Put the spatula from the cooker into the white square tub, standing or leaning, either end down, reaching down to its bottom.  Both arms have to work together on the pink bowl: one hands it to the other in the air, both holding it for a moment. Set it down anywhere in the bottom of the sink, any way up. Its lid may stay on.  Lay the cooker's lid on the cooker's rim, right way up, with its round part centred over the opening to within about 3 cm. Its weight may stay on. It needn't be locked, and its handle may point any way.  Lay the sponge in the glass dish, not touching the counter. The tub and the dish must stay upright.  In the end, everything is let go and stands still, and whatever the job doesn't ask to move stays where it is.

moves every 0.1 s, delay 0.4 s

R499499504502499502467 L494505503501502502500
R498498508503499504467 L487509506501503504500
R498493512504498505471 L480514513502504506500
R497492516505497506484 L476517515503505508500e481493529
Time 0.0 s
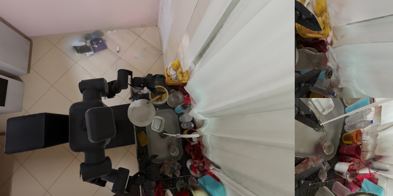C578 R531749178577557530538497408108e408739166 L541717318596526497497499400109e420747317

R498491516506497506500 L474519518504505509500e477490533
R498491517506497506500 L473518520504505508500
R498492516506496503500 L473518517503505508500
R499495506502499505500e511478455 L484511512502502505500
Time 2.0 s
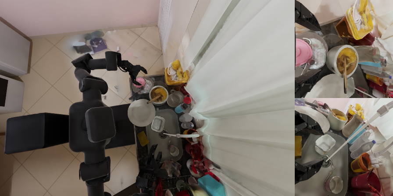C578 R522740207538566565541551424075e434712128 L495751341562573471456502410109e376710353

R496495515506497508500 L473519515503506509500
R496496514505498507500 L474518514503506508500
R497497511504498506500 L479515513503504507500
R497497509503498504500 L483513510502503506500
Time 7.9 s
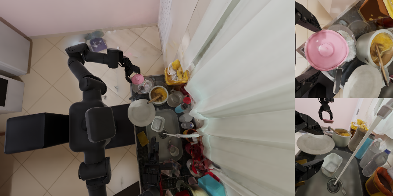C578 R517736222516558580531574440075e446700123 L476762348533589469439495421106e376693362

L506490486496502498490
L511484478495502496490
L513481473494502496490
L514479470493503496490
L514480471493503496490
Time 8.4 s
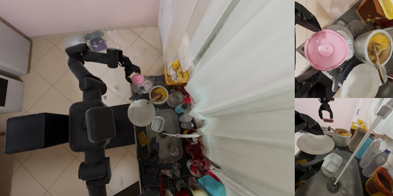C578 R517736222516558580531574440075e446700123 L477760345533588466438493422106e376693362

L514480471494503495490
L514480471494503495490
L514479470493503496490
L514479470493503496490
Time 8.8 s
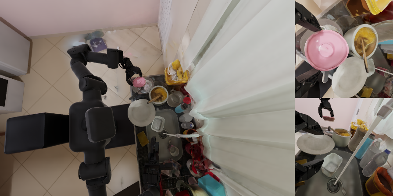C578 R517736222516558580531574440075e446700123 L481752334536583457435488425106e379697363

L515479471493504496490
L514480471493504496490
L514481471494503495490
L514482470494502495490
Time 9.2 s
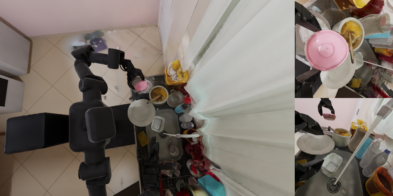C578 R517736222516558580531574440075e446700123 L486745321538576447432484428106e385702364

L514483468494503496490
L514485468495504496490e523499509
L515488468495504496490e522495510
L514491468496503497490
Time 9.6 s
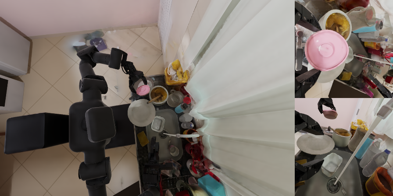C578 R517736222516558580531574440075e446700123 L491738309540569439428482433106e392705366

L513493466496503497490
L513494466497504496490
L513499466498504496490
L513501465499504497490
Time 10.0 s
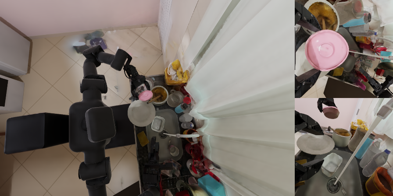C578 R517736222516558580531574440075e446700123 L497733296540562433425480437106e401706369

L512504465499504497490
L512505466500504497490
L512508466501504497490
L512508465501504497490
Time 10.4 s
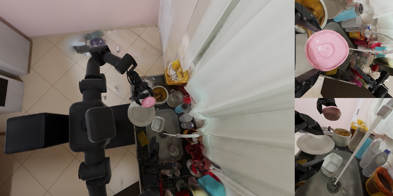C578 R517736222516558580531574440075e446700123 L502732282540558429421483441106e412706370

L512510465501504497490
L512511466502504497490
L512513467502504497490
L512514467502504497490
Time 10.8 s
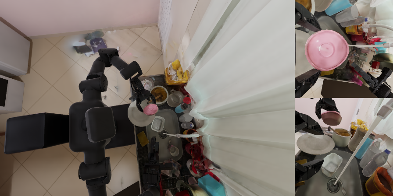C578 R517736222516558580531574440075e446700123 L507736269539558428418486445106e425711367

L510515467503503498490
L510515467503503498490
R501503506 L511514467502504497490
R502506511 L510515469503504498490
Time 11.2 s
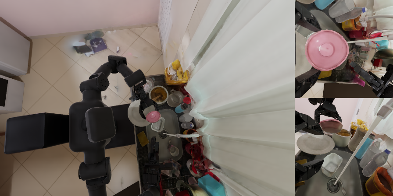C578 R517736222516558580531574440075e447700123 L512742256538558428415492449106e437720358

R500505509 L505509479502502499490
R500505510 L505506483501501498490
R502507512 L507508484502501498490e513499492
R501507514 L506508482e514498491
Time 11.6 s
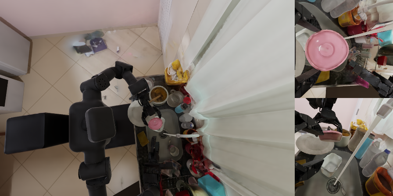C578 R517737224516558580530574440075e447700124 L516748244536560429412496452106e446725350

R501505511 L505505486501502499490
R501504510 L503503493
R501504509 L502500498
R501503508 L502499500
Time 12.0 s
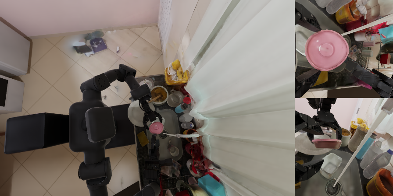C578 R518740228516559579530574440075e449702125 L518751237536561430412499453106e451726345

R501503507
R502503507
R502503507
R501503507
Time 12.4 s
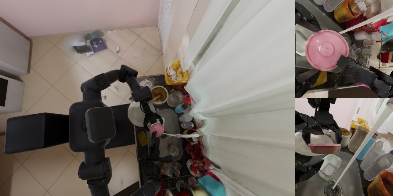C578 R518741231516559580531574440075e451704127 L519752236536562430411500455106e453726344

R501502504
R500501502
hold
hold
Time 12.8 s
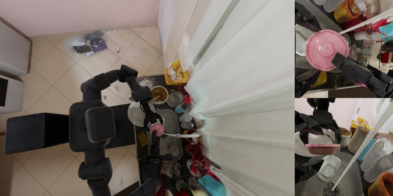C578 R519743233516559580531574440075e452706128 L519752236536561430411500454106e453726344

hold
R500500501501500500460
R500501500501500500460
R500501500500500501460
R500500500500500501466
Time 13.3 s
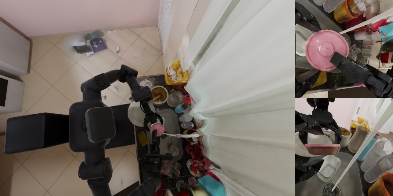C578 R519743234516558580531574440075e453707128 L519752236536561430411500454106e453726344

R500499500500500500478
R500500499500500500487
R500501499500500500489
R500501500500500500489
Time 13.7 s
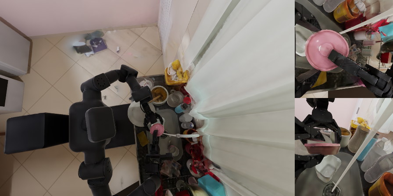C578 R519743234515558580530574440029e452707128 L519752236536561430411500454106e453726344

R500501500500500500489
L497502503500500500514
L496504507
L491499515
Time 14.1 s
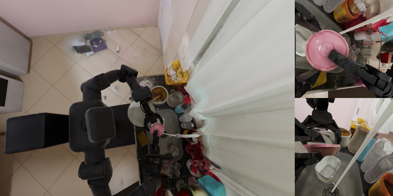C578 R519743234515558580530575441028e453707128 L519752236536561430411500454106e453726344

L489492521
R501502496500502501490 L489483524
R502506491499505503490 L489480525
R503512485498507505490 L490484529502497501500
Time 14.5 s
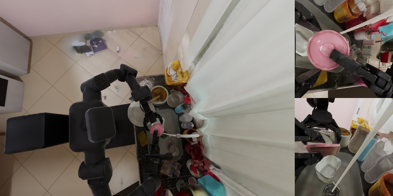C578 R519743234515558580530574440027e452707128 L517752238536561430411500455108e451724347

R504515483498509506490 L490491532503496502500
R505517481498510507490 L490496534503496502500
R504517480498510507490 L490499536504496502500
R504517480498510506490 L489501535504495503500e479477525
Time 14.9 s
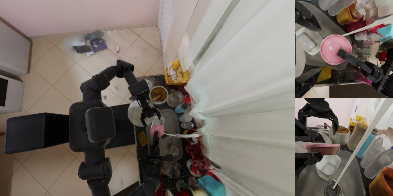C578 R520746231518560578524574438027e450706127 L512745248536562430411499454108e446721354

R504517480498510506490 L490501535504495502500e478474526
R504517481498509507490 L490502536504495502500
R504516481498510507490 L488501534504496503500
R505517482498510506490 L489501535504496503500
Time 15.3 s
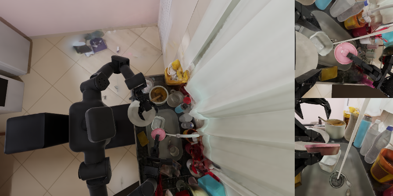C578 R522752223524564573508574433027e446705126 L508744261537566435414498449108e439715362

R503519483498509506490 L490501535504495503500
R503521487499508506490 L488503535504495503500
R503522489499508505490 L488503534504495503500
R501524493499507505490 L486505535505495504500
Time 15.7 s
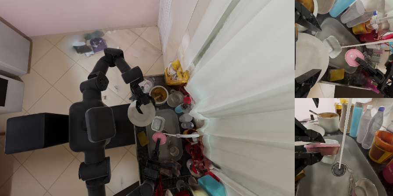C578 R524759215527568568492572431027e442705125 L504744275539571441417498444108e429703371

R500525495499506504490 L486506535505495504500
R500525498499506504490 L484509535506495505500
R500524499499505503490 L486506535504492505500e474537490
R500524501500504503490 L489505536505491504500
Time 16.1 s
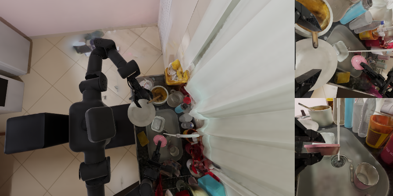C578 R526768210529572563479569431027e440707126 L500744288541574447422498437108e418691376

R501524502500504503490 L489505533505492504500
R501524503500504502490 L489506532506492505500
R500524503500504502490 L489507532506492505500e490493500
R500524503500504502490 L490508534507492505500e490490501
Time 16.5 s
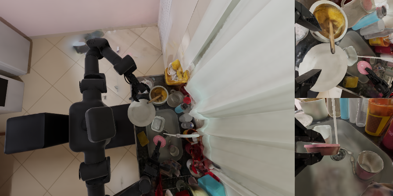C578 R525779209530575559471566431027e438711128 L495747302539581457428498431108e409692376

R501523503500503502490 L487510535507491506500
R501512503 L492506521504495504500
R501507502 L494505517503495503500e496488502
R502506501 L493506520504494504500e496484503
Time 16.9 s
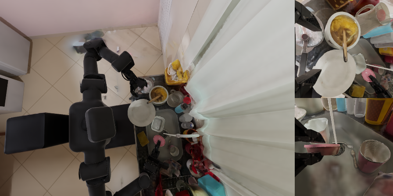C578 R525789209531576557465565432027e438716131 L490749315538587468436499423108e405694374

R501508502 L491507521505494505500
R501504502 L495504513503497503500
R500502502 L496503510502498502500
R501502502 L496503512502497502500
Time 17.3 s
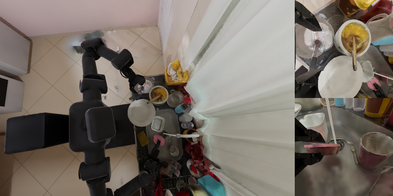C578 R525794209531577556463564433027e438718133 L487752324535590476443501418108e403691375

R500503502 L496503511502497502500e495489501
R501502502 L497503509502498501500e495486502
R501501502 L495504508502499502500
R501501502 L495503507502498502500
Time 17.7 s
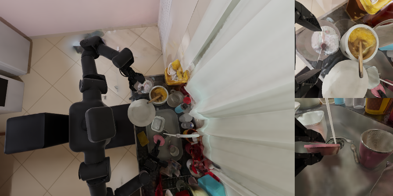C578 R525796209531577556463564433027e438719134 L485753329533592481446502416108e402688375

R500501502 L497502507
R500501502 L497502507501498501500
L498502506e499491501
L498501503e500490502
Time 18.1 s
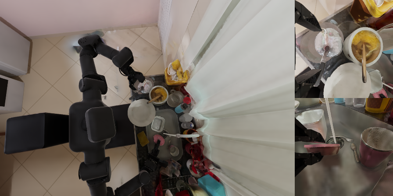C578 R525797209531577556463564433027e438720134 L484754332532593484449503414108e401686376

L498502502
hold
hold
hold
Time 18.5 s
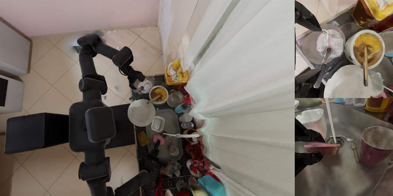C578 R525797209531577556463564433027e438720134 L484754334532594485451503413108e400685376

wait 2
R500500500500500500540
R500500500500500500540
R500500500500500500537
R500500500500500500519
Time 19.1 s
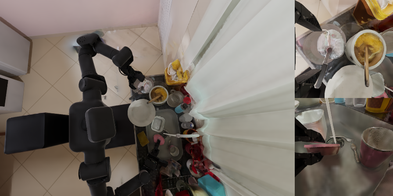C578 R525797210531576556463564433027e438720134 L484754334532594485450503413108e400684376

R500501500500500500508
hold
hold
hold
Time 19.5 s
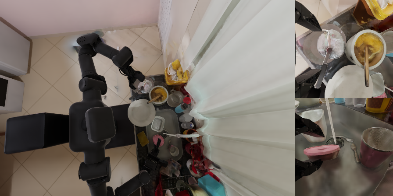C578 R526797210531576557463565433068e438720134 L484754334532594485450503413108e400684376

hold
R499497495
R497494492
R495490485
R493487483
R494476482497497498500
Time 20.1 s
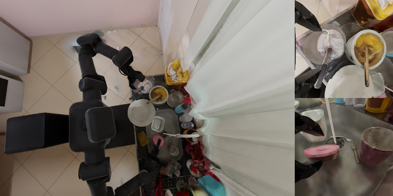C578 R525797210531576557463565433070e438719133 L484754334532594486450503413108e400684376

R494466485495495496500
R496456491493492493500
R497452497492490491500
R496451507491488490500
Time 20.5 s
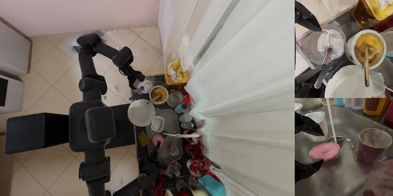C578 R523791204531576556465564432070e436713129 L484754334532594486450503413108e400684376

R494452514490487490500
R492463522492489491500
R493473525494491492500e509497499
R491481529494492493500
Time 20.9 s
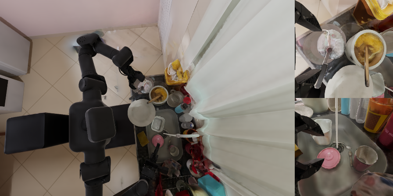C578 R523773202533579552481559422070e436704124 L484754334532594486450503413108e400684376

R491484532495492493500
R490487534495492494500
R490489534495493495500
R491488535496492494500
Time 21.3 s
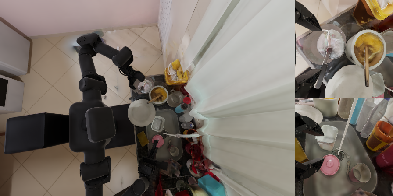C578 R520761212535580548498552414070e440701123 L484754334532594486450503413108e400684376

R491487536496492494500
R491487536496493494500
R490486538497493494500
R490487537496492494500
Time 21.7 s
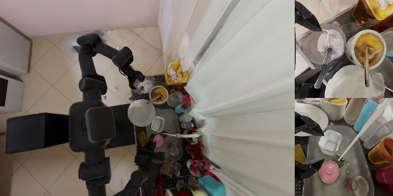C578 R515757224537581545511545411070e447705126 L484754334532594486450503413108e400684376

R490488536496492494500
R490487536497492494500
R489488536496492494500
R490488536496493494500
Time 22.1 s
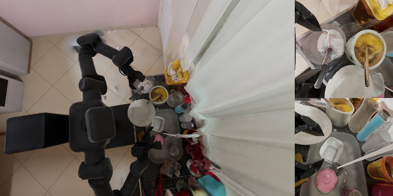C578 R512753237539582542522536410070e455716136 L484754334532594486450503413108e400684376

R490488537496493494500e534503531
R490489535496493495500e540491526
R491489533495492494500
R491489534495492494500
